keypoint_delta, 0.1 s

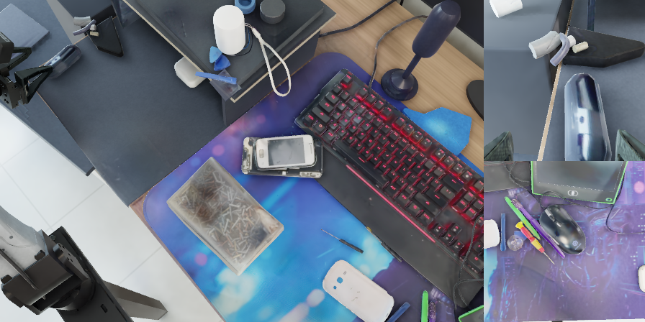R 277 434 -137, 33 90 30, 65 1 -76, 98. L -395 703 479, 60 35 72, 76 5 -65, 59. Camera 746, 0 93 36, 100 0 0

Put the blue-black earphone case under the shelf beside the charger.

R500500500500499501500500500 L515521502499504495507513490
